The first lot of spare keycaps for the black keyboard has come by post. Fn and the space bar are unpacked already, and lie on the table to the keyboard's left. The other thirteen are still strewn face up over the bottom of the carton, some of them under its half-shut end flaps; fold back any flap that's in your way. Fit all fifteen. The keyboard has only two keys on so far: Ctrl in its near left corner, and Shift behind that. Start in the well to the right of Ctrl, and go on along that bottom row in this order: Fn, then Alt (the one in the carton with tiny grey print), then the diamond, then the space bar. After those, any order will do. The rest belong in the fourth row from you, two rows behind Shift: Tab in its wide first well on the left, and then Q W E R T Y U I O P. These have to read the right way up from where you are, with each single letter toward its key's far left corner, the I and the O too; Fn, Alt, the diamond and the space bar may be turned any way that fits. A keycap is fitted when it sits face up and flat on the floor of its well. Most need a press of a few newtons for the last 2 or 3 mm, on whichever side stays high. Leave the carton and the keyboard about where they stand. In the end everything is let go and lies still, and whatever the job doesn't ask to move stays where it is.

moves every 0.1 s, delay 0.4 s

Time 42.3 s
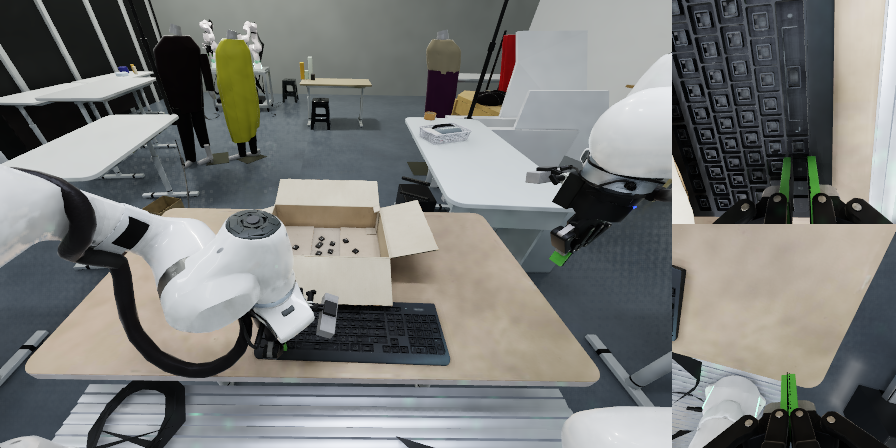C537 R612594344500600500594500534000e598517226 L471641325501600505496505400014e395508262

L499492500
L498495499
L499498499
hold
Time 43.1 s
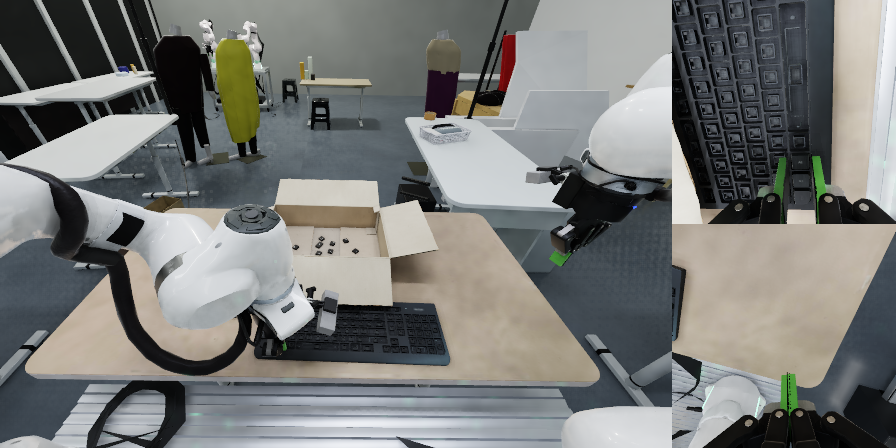C537 R612594344500600500594500534000e598517226 L471639325501600505497505400022e394508261

L500503501501500500481
L500506501501500500492
L499507501
L500507501
L500503501
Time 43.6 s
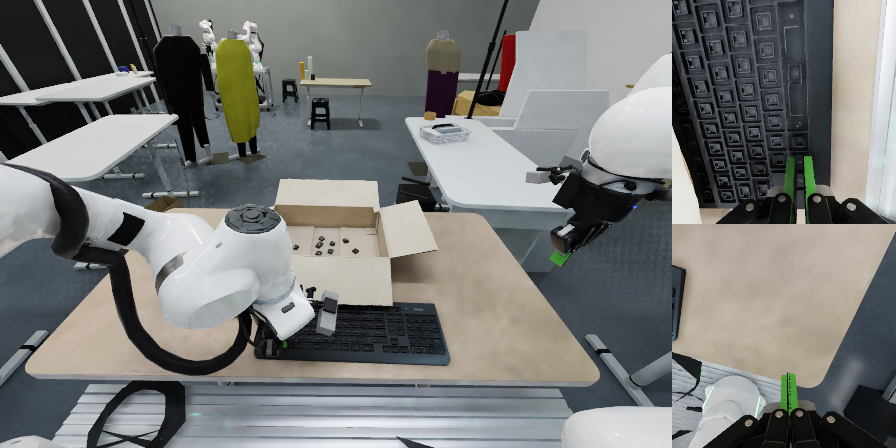C537 R612594344500600500594500534000e598517226 L471639325500600505497505400004e394508261

L500503501
L500503501
L500503501
L500503501
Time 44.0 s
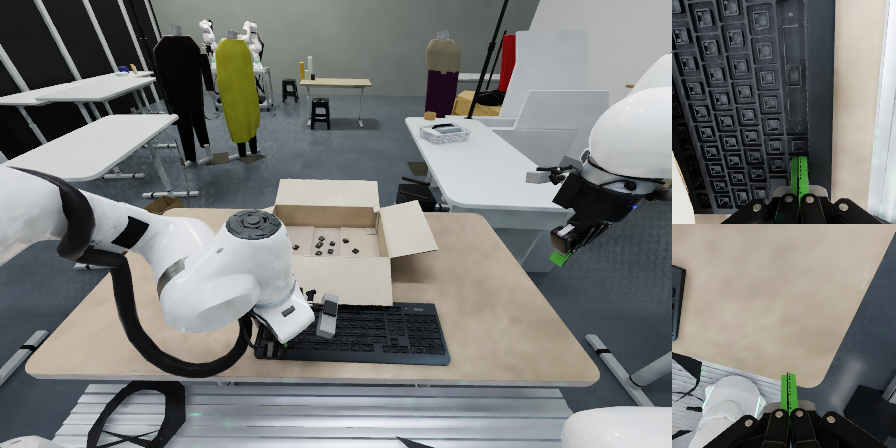C537 R612594344500600500594500534000e598517226 L471641325500600505497505400000e395508262

L500503501
L500503501
L500503501
L503483509500500500525
L506463517500500500525
L508461525499501501522
L509475526498501501512
L511490529
L511487531
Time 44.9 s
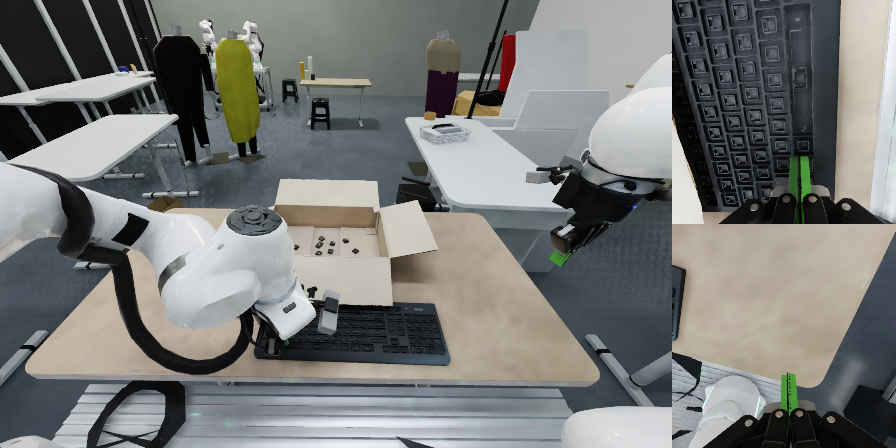C537 R612594344500600500594500534000e598517226 L472637327501600506497506400008e395508262

L511482529
L511483529499501501500
L511486531
L511486531499501500500
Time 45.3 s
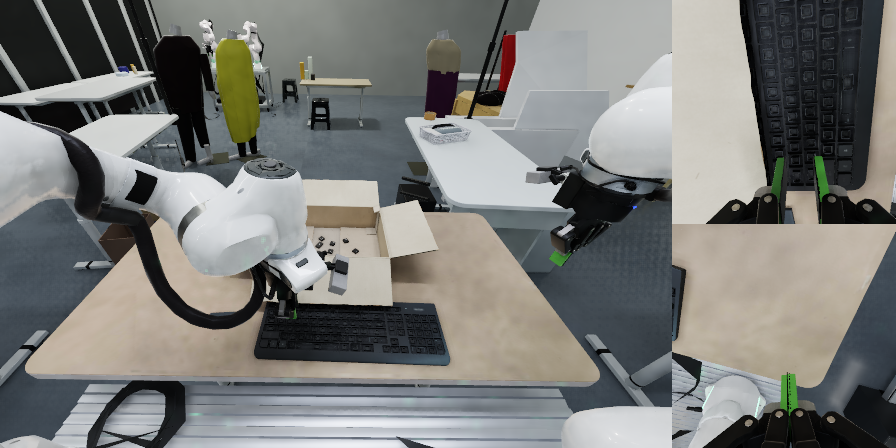C537 R612594344500600500594500534000e598517226 L477626338501600504497504400025e397508266

L511485530
L511485529499501501500
L511486531
L512487532
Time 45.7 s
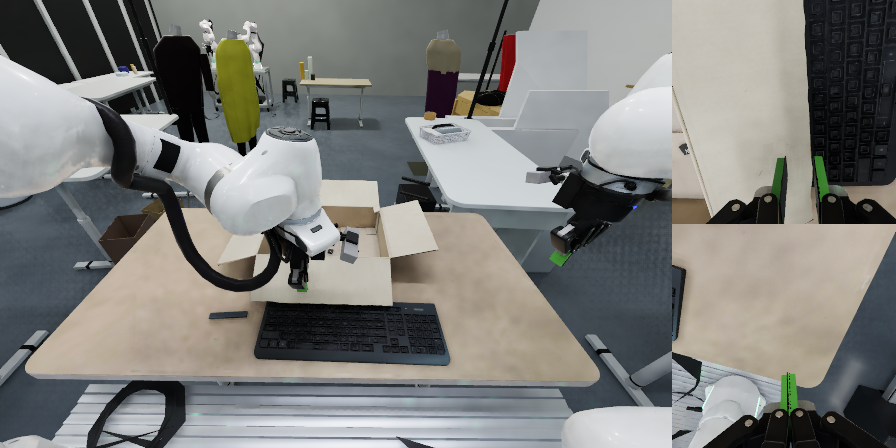C537 R612594344500600500594500534000e598517226 L482620351501600504496504400025e401509274

L511491532499501500500
L512495532
L512498533499501501500
L512505532
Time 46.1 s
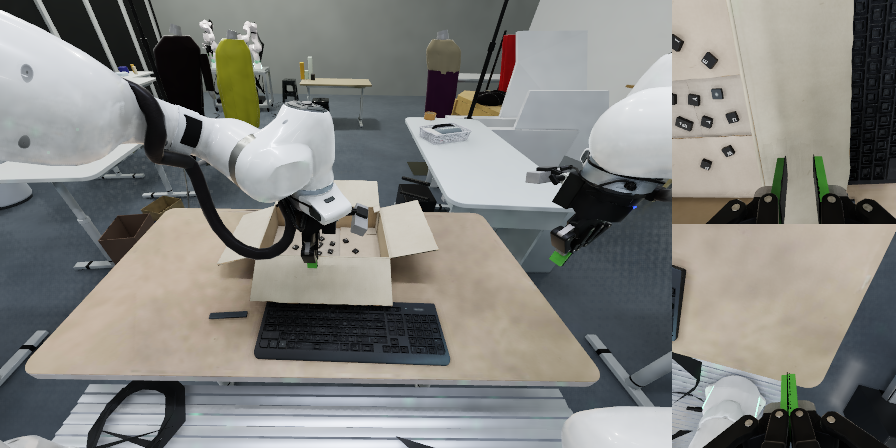C537 R612594344500600500594500534000e598517226 L487614363500600503495503400025e406511282

L512511531499501501500
L511515529
L508522522499501500500
L505527515
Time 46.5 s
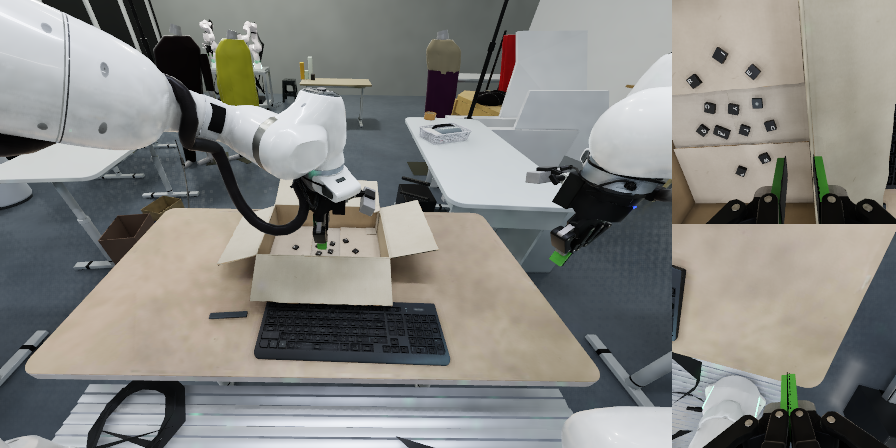C537 R612594344500600500594500534000e598517226 L492612377500600502494502400025e411516293

L504530511
L503518509
L501513505
L500512503
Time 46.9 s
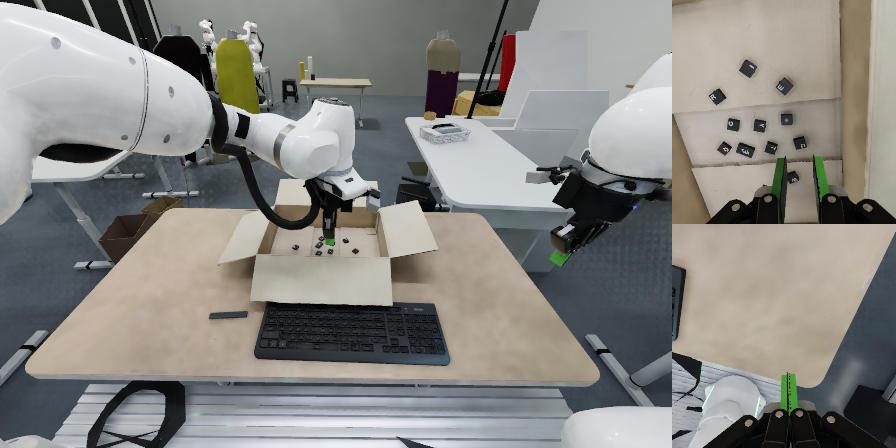C537 R612594344500600500594500534000e598517226 L497620387500600500493500400025e417522303

L500517503
L501515503500501500500
L500509502
L500507502
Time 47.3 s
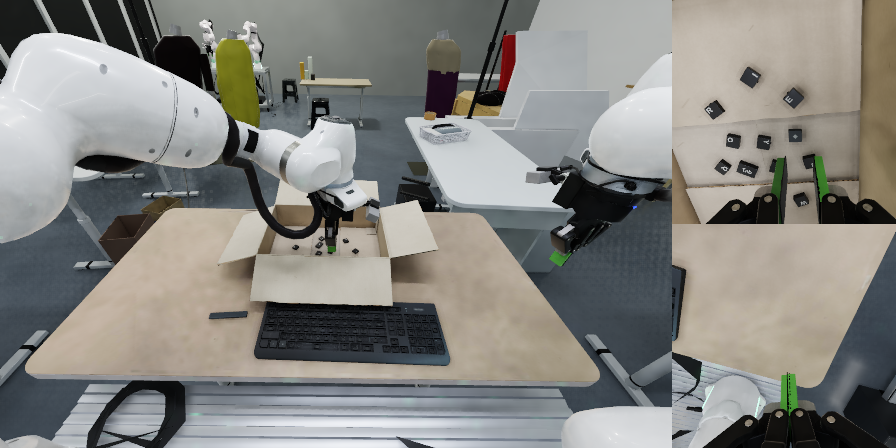C537 R612594344500600500594500534000e598517226 L498628389500600500492500400025e420525307

L500507502
L500508502
L500507502
L500507502
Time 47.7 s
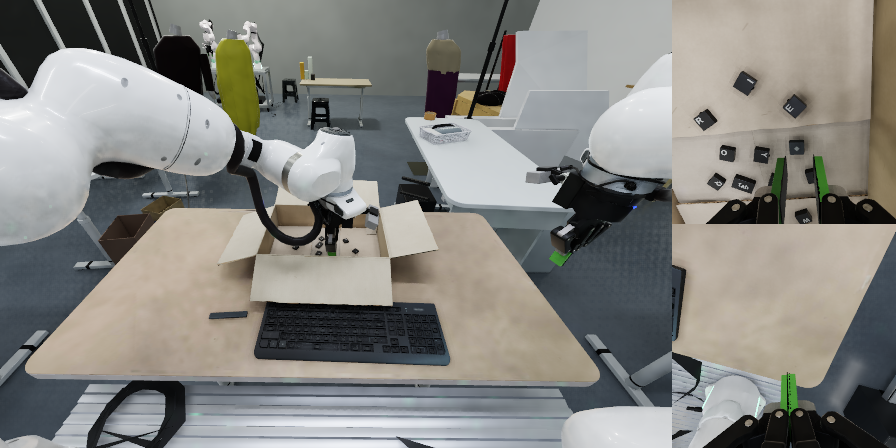C537 R612594344500600500594500534000e598517226 L498634390500600499492499400025e421527309

L500504501
hold
hold
hold
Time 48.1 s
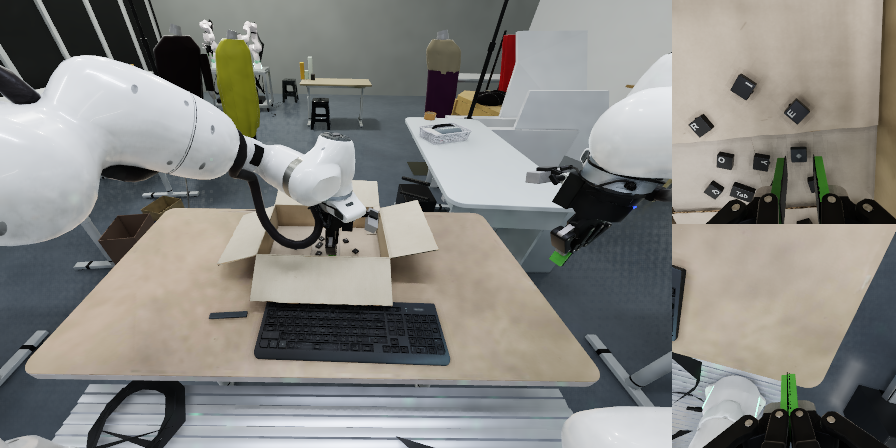C537 R612594344500600500594500534000e598517226 L498637390500600499492499400025e421528310

L500503501
L500506500
L500508500
L500508501
L500507501
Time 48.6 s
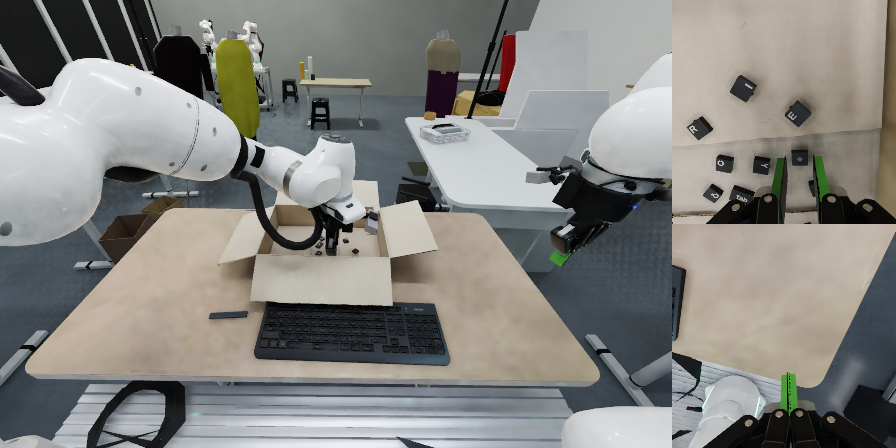C537 R612594344500600500594500534000e598517226 L498638390500600500492500400025e422529311

L500506500
L500503500
hold
hold
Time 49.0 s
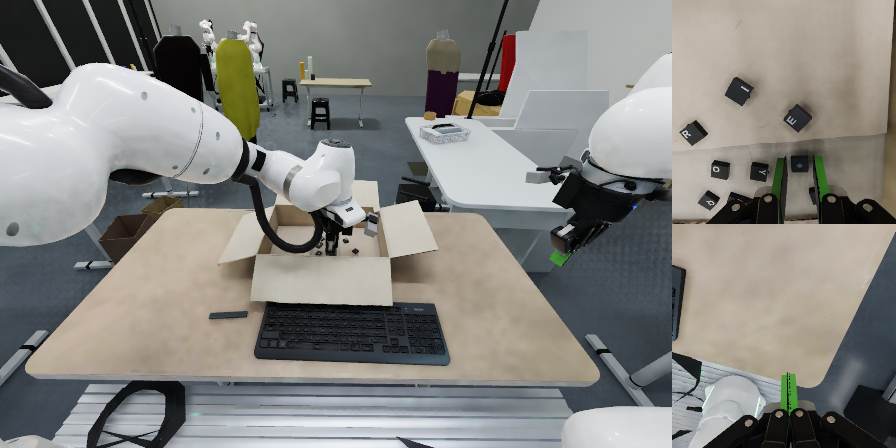C537 R612594344500600500594500534000e598517226 L498641390500600500492500400025e422529311

hold
L500500500500501500475
L500501500500501500475
L500501500500500500478
L500500500500500500486
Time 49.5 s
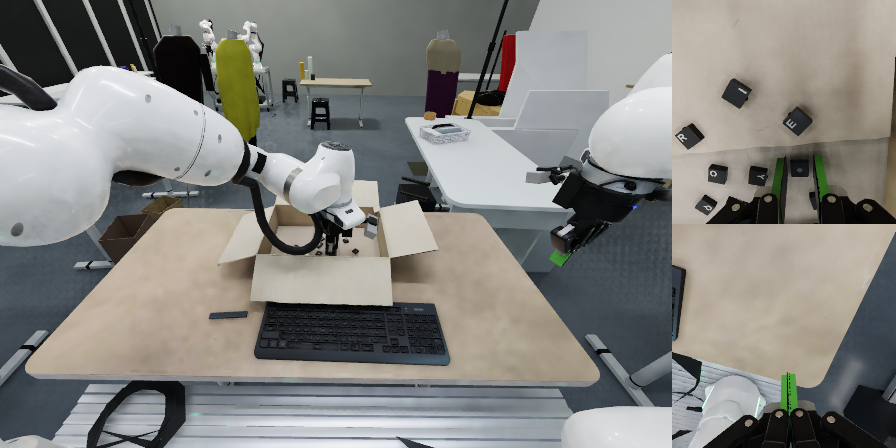C537 R612594344500600500594500534000e598517226 L498642390500600500492500400025e422529311

L500500500500500500486
L500500500500500500486
L500477499
L499455498
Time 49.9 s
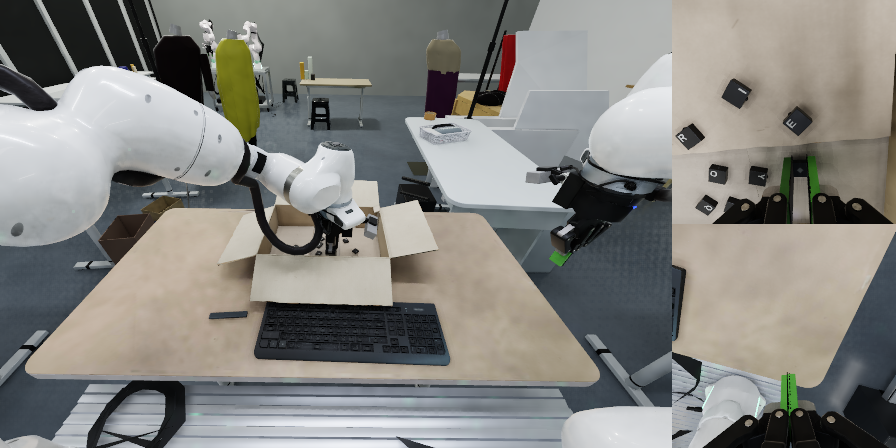C537 R612594344500600500594500534000e598517226 L498642390500600500491500400014e422529311

L497440491
L495446485
L492460474500499500490
L489465466
L488480461501499500490
L488495463
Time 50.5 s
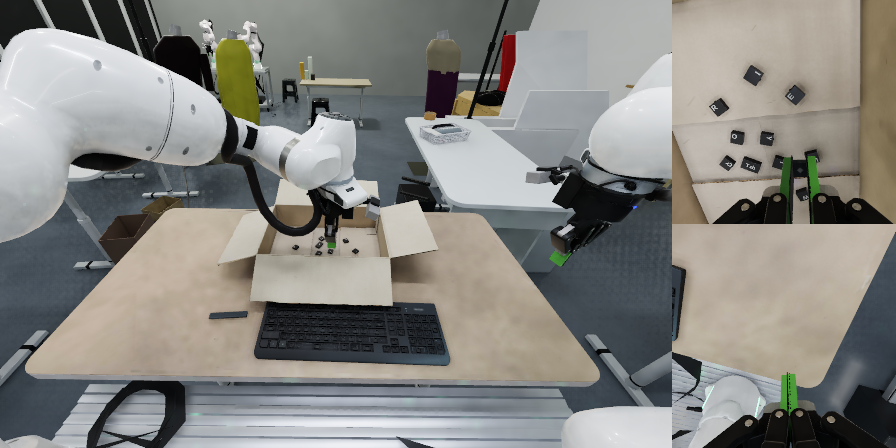C537 R612594344500600500594500534000e598517226 L497623389500600501491501400014e418523305

L489505465500499500490
L494502480
L494502480501499499490
L493509475
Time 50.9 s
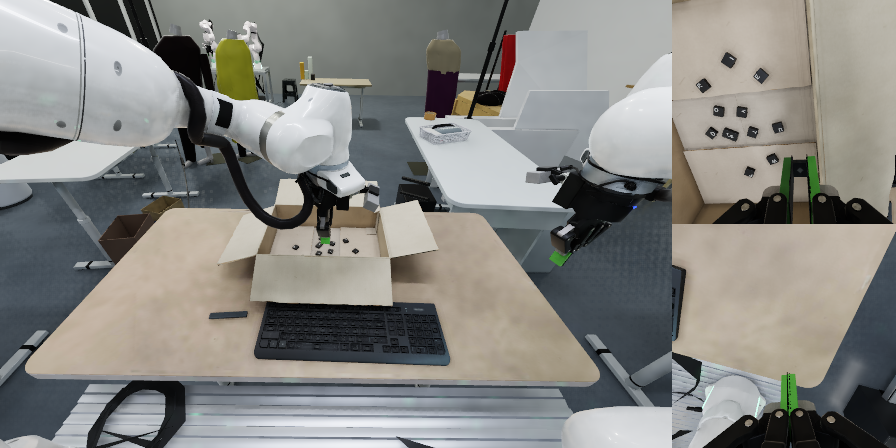C537 R612594344500600500594500534000e598517226 L493611376499600502492502400014e412516293

L489513464
L494505478
L494506481501499500490
L493512477
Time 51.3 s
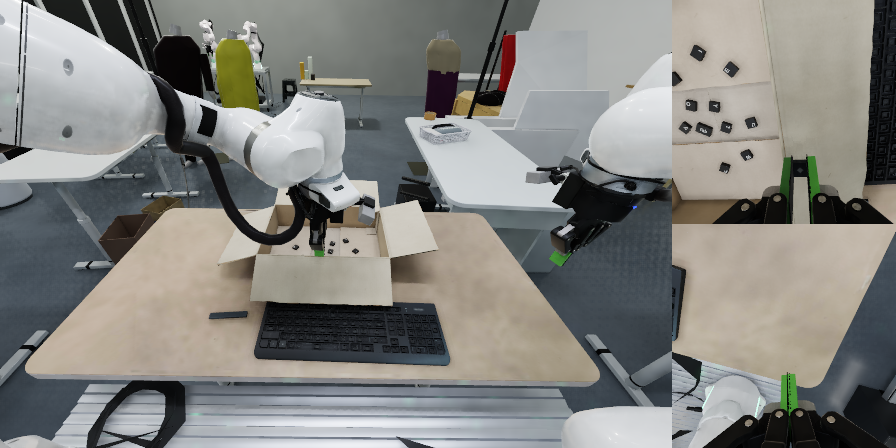C537 R612594344500600500594500534000e598517226 L490613366500600502494502400014e408512286

L490516466
L494507479
L494507482501499499490
L493512477
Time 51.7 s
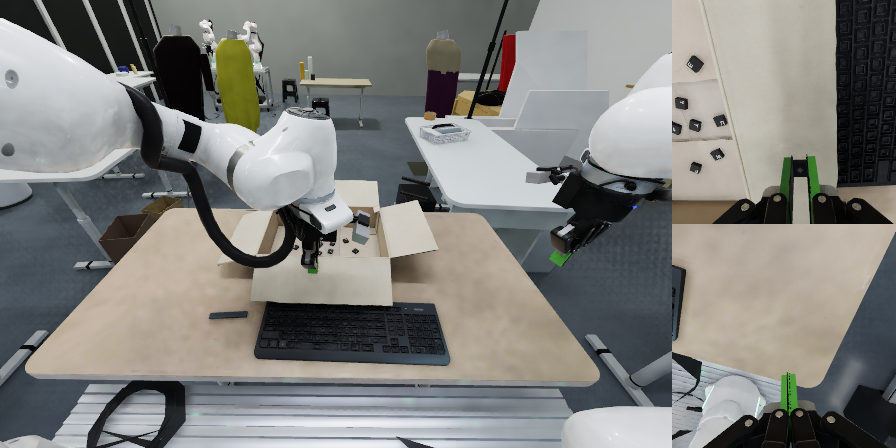C537 R612594344500600500594500534000e598517226 L486617356499600503494503400014e404510278

L489516466501499500490
L494508479
L495507482
L493512477500499499490
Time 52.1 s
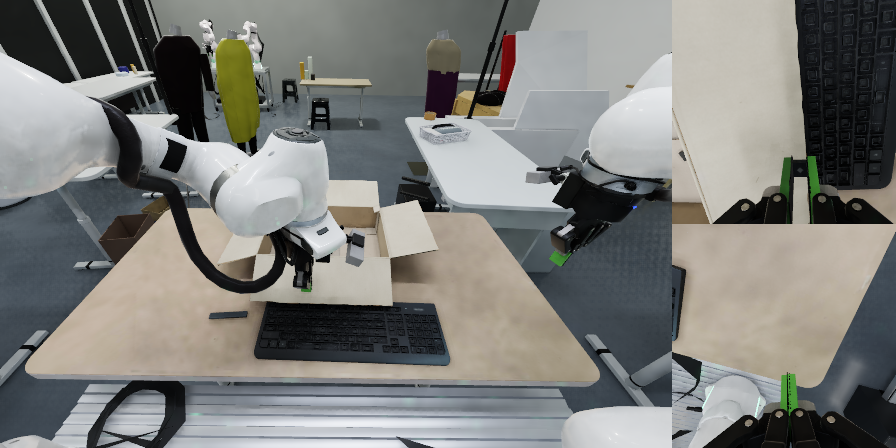C537 R612594344500600500594500534000e598517226 L483621346500600504495504400014e401509272

L491515469
L493509479
L497510490
L499514494
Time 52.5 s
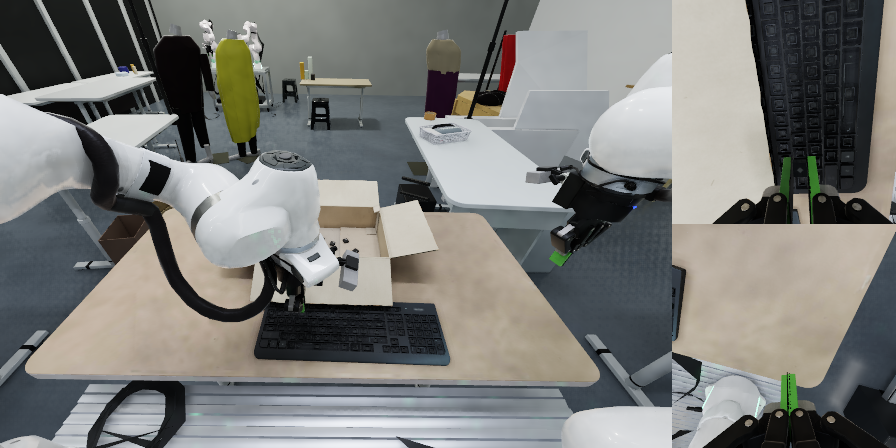C537 R612594344500600500594500534000e598517226 L480626336499600505496504400014e397508266

L498516492
L499511493500499500490
L499508496
L500507497
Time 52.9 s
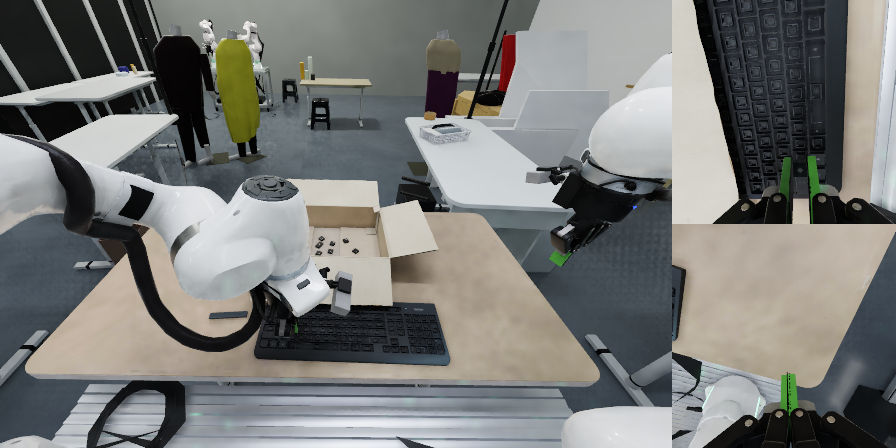C537 R612594344500600500594500534000e598517226 L477631328500600505496505400014e395508262

L499508497
L499507496
L499507496
L500506497
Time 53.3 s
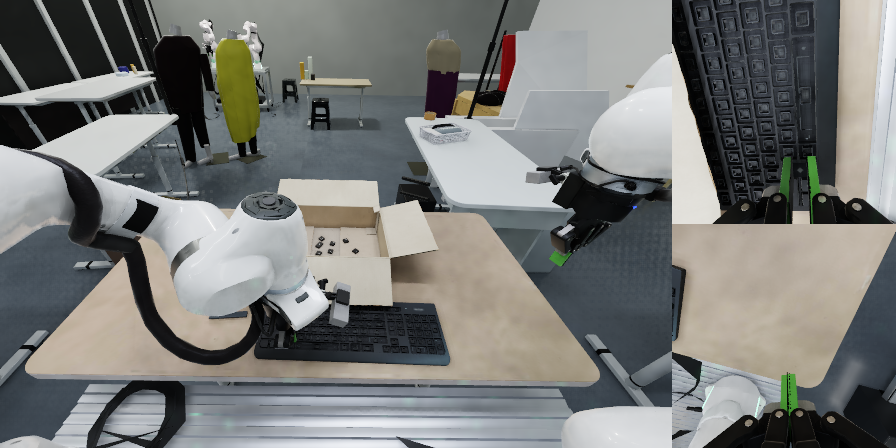C537 R612594344500600500594500534000e598517226 L477635326500600505497505400014e396508263

L500503499
hold
hold
hold
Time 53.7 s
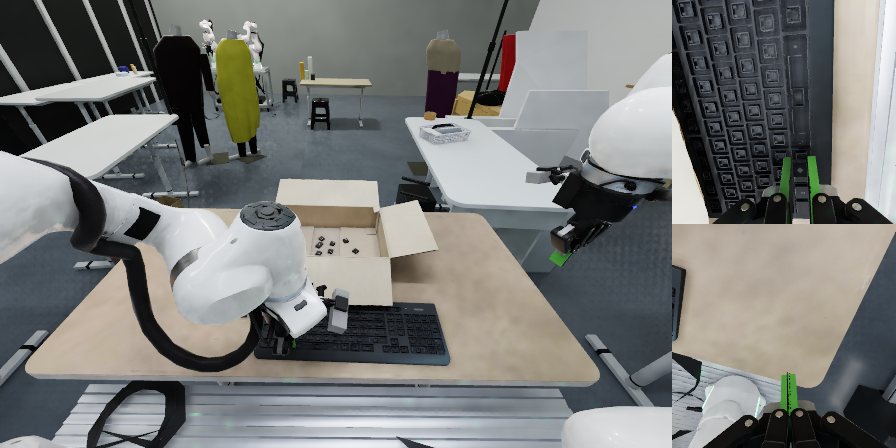C537 R612594344500600500594500534000e598517226 L476638325500600505497505400014e396508263

L500501500
L501502500
L501504500
L500505500
L500505501
L499505501
L500504501
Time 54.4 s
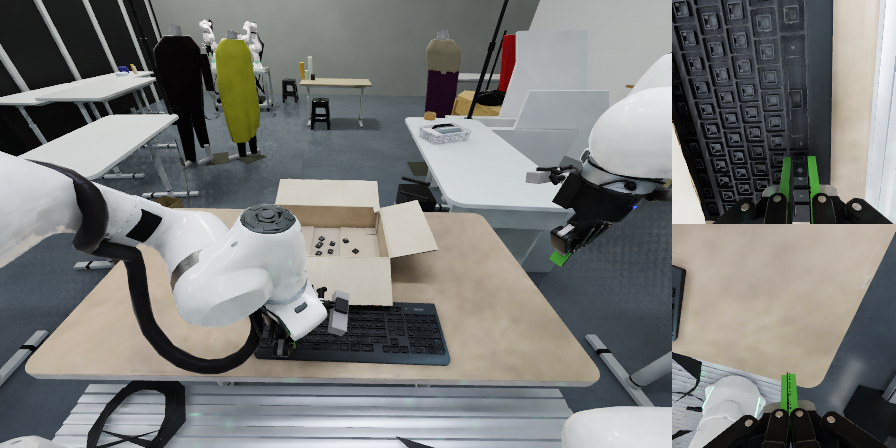C537 R612594344500600500594500534000e598517226 L476639324500600505497505400014e397508264

L500502500
hold
hold
hold
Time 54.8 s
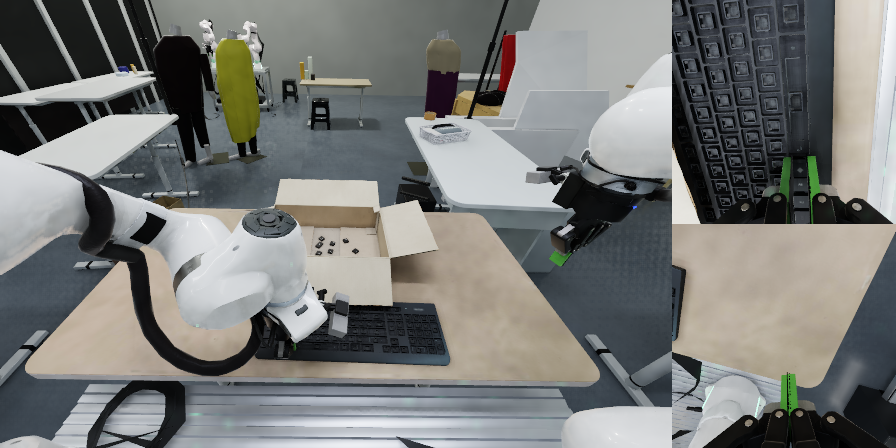C537 R612594344500600500594500534000e598517226 L476641325500600505497505400014e398508265

hold
L500499500501500500514
L500498500501500500508
L499495500500500500508
L499493500
L499495499
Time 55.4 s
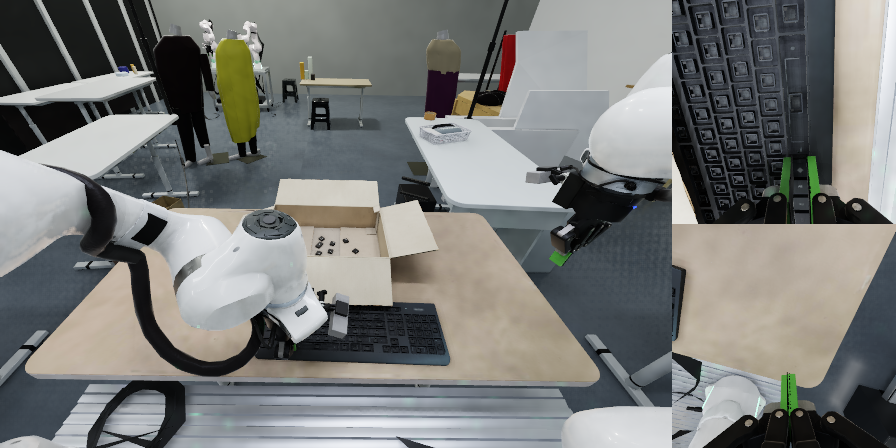C537 R612594344500600500594500534000e598517226 L476641325500600505497505400014e398508265

L500498499
hold
hold
hold
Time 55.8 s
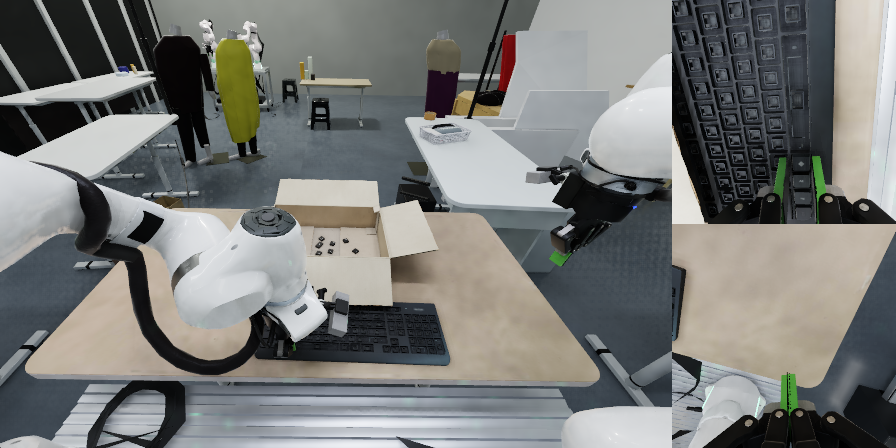C537 R612594344500600500594500534000e598517226 L476639325500600506497506400022e397508264

L500501499500500500478
L500501500500500500478
L500503501500500500481
L500505501500500500492
L500507501
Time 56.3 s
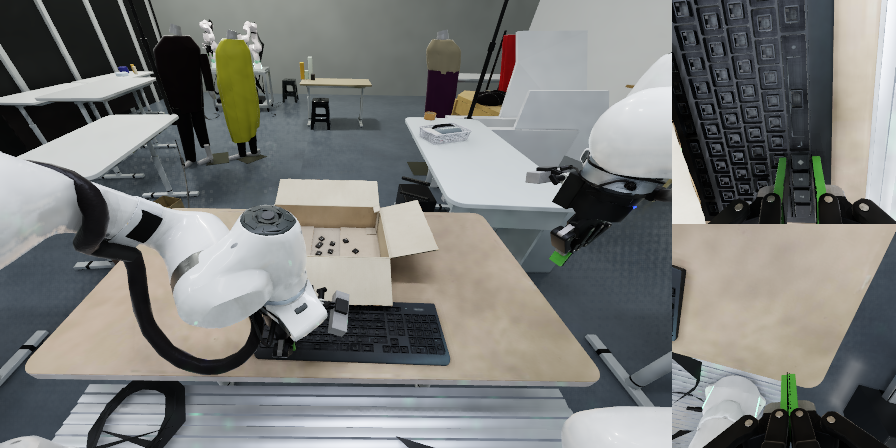C537 R612594344500600500594500534000e598517226 L476639324500600505497505400020e397508264

L500506501
L500503501
L500503501
L500503501
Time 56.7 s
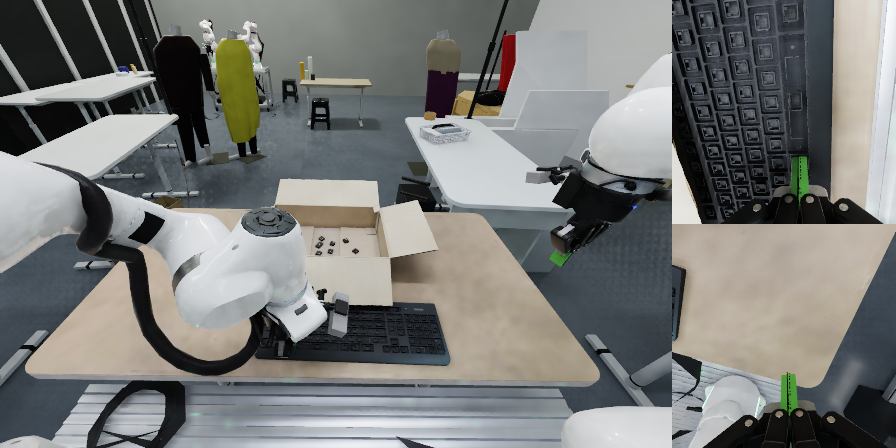C537 R612594344500600500594500534000e598517226 L476640324500600505497505400000e397508265

L500503501
L500503501
L500503501
L500503501
L500503501
L497483502501499500525
L495463503500499500525
L482462507499499500522
L473478510499499500512
L473496512499498500500
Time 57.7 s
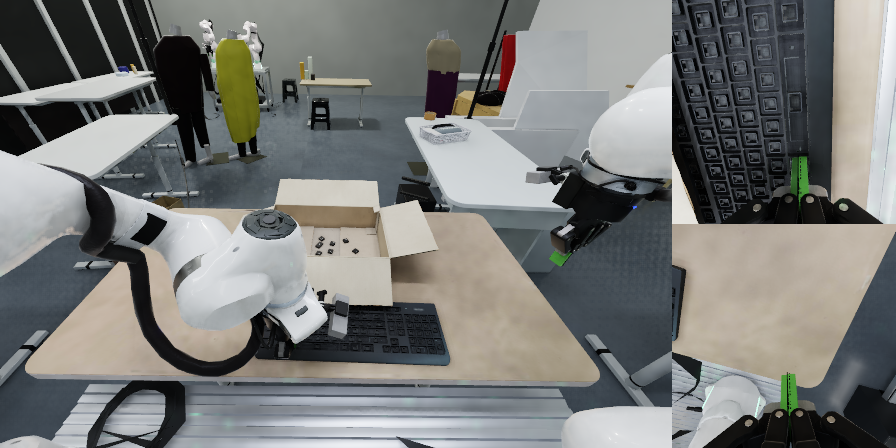C537 R612594344500600500594500534000e598517226 L476640325500600505497505400001e397508264

L473498512
L471496512499499500500
L468500512499498500500
L470500513499498500500
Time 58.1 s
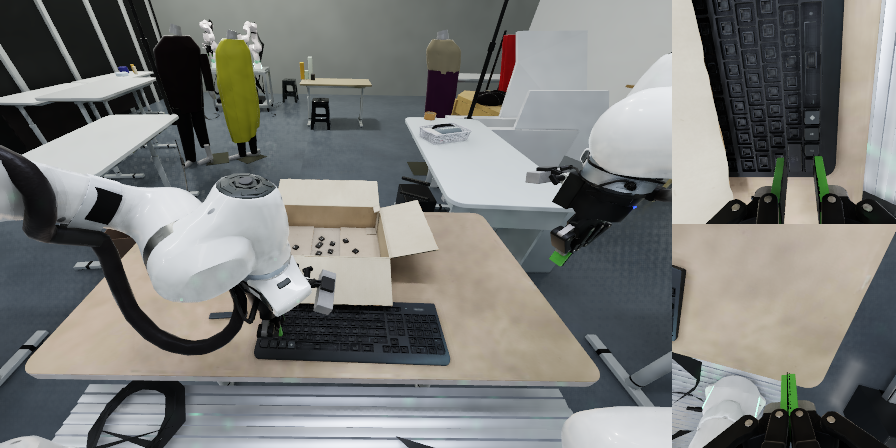C537 R612594344500600500594500534000e598517226 L468629328500600504499504400025e389509256

L470499513499498500500
L470499513
L469500513500499501500
L471501511500498501500
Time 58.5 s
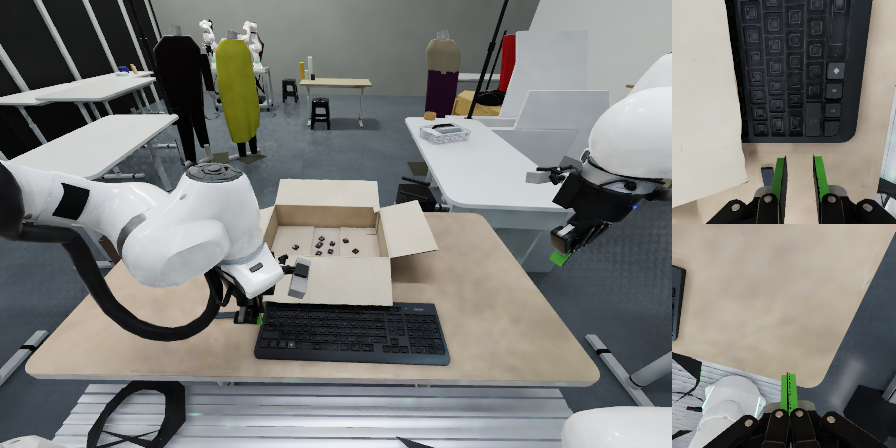C537 R612594344500600500594500534000e598517226 L457628334500600503502503400025e386509253

L472501512
L482500507499499500500
L490506504
L494511503
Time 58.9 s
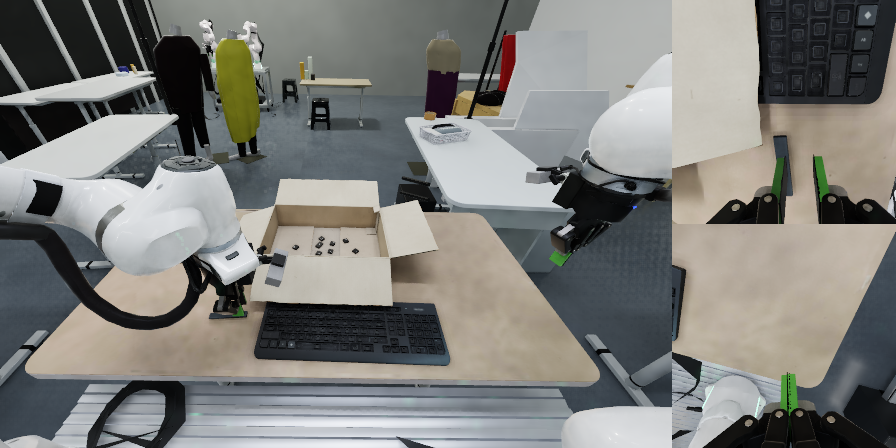C537 R612594344500600500594500534000e598517226 L445628339500600501505501400025e384510252

L493513504
L494510504
L495506503
L495507503
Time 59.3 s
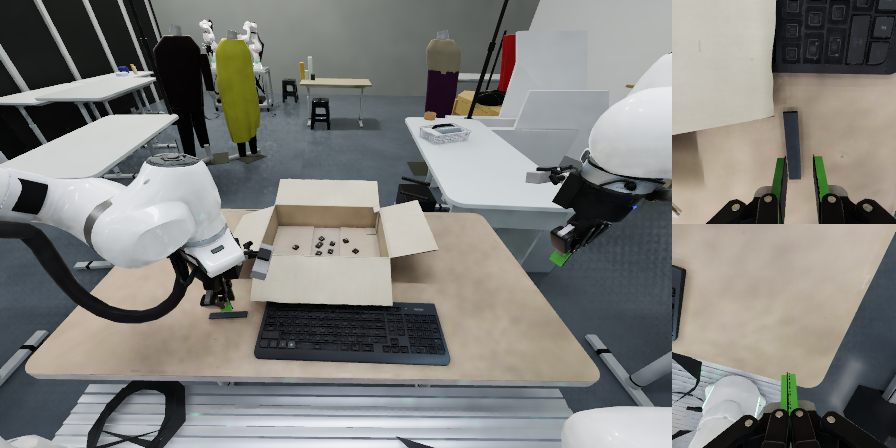C537 R612594344500600500594500534000e598517226 L438630342500600500506500400025e383510252

L496507502
L496507503
L496506503
L496504502
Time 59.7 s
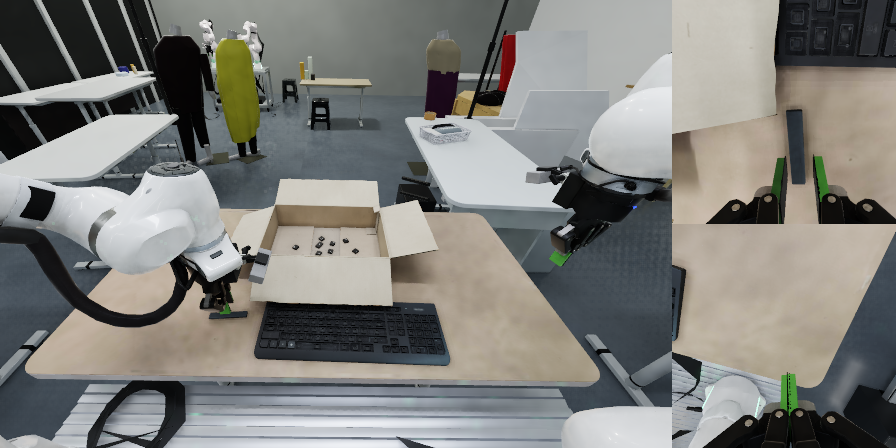C537 R612594344500600500594500534000e598517226 L436634343500600500506500400025e385509255

L498502501
hold
hold
hold
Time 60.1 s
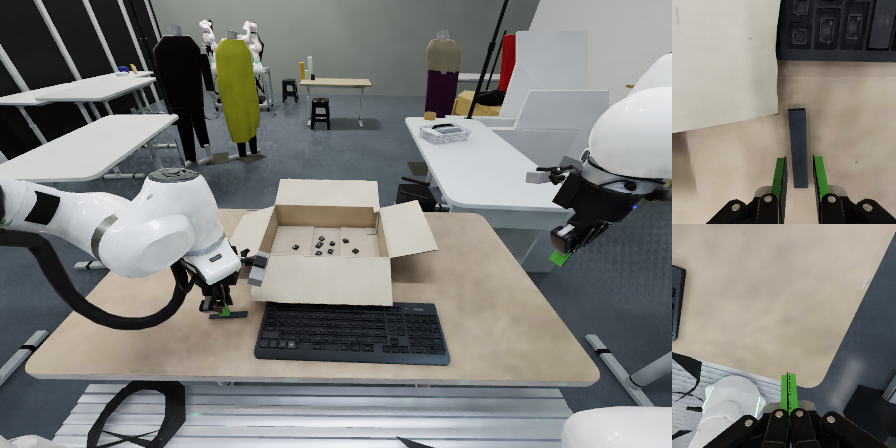C537 R612594344500600500594500534000e598517226 L435636344500600500506500400025e385509256

L499505501
L499509501
L500511501
L500506501
L500504500
L500505500
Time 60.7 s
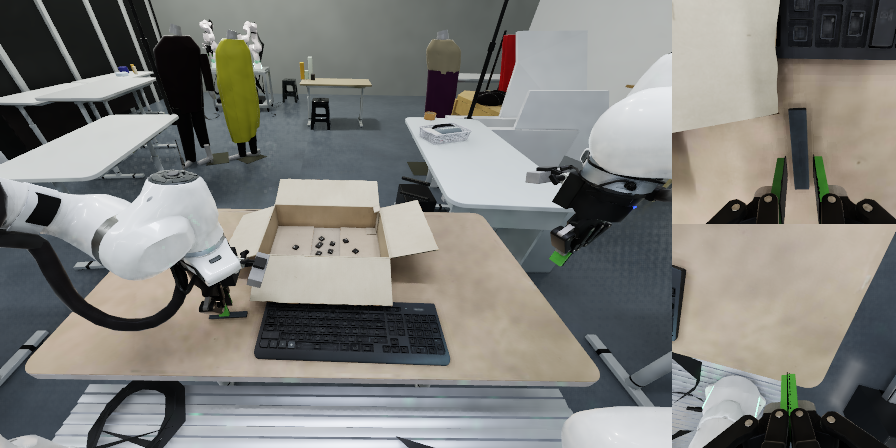C537 R612594344500600500594500534000e598517226 L435638344500600500506500400025e386509257

L500508500
L500508501
L500505501
L500502501
